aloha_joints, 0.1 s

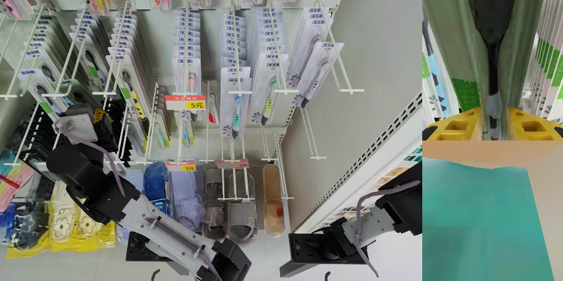R joints -65 91 94 -60 -47 -47, 270 -508 789, 83 -1 -56, -3 -100 -2, 94. L joints 59 36 38 -5 50 1, 227 364 820, 99 16 -4, 16 -99 2, 18. Camera -151 80 1371, 49 2 -87, 1 -100 -2
[1.030, 0.632, 0.656, -0.085, 0.875, 0.024, 0.19, -1.126, 1.583, 1.639, -1.050, -0.828, -0.827, 1.00]

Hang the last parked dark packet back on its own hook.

[0.969, 0.664, 0.680, -0.106, 0.806, 0.065, 0.00, -1.126, 1.583, 1.639, -1.050, -0.828, -0.827, 1.00]
